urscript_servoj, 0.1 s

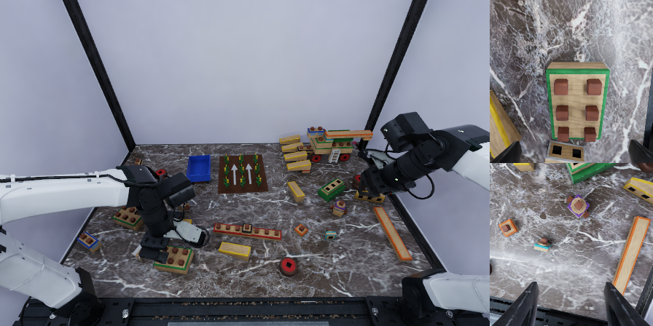R joints 19 64 67 -69 1 4, 235 -330 208, 39 11 -92, 22 -98 -2, 51. L joints -53 82 56 -64 -1 47, 144 221 87, 1 0 -100, -99 13 -1, 87. Camera -179 3 660, 76 1 -65, 0 -100 -1
servoj([0.3326, 1.1138, 1.1609, -1.2032, 0.0149, 0.0667]) # right
rq_move(118) # right
servoj([-0.9213, 1.4307, 0.9753, -1.1185, -0.0128, 0.8214]) # left
rq_move(20) # left

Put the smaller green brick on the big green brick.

servoj([0.3361, 1.1236, 1.1288, -1.1505, 0.0150, 0.0109]) # right
rq_move(116) # right
servoj([-0.9342, 1.4350, 0.9751, -1.1277, -0.0115, 0.8313]) # left
